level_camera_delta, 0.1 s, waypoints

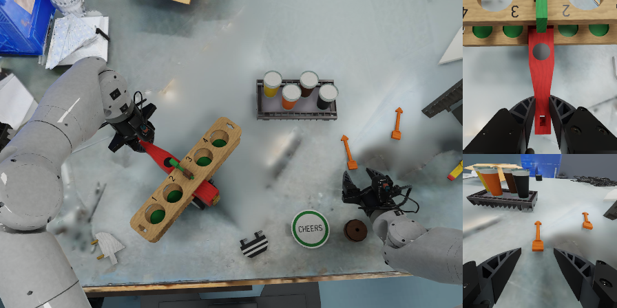R 346 992 298, -13 55 82, 99 1 15, 59. L -221 922 359, 20 97 -16, -61 0 -79, 24. Camera 1026, 0 94 34, 100 0 0

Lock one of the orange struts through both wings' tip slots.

R500500500500500500499 L501500500499500500476
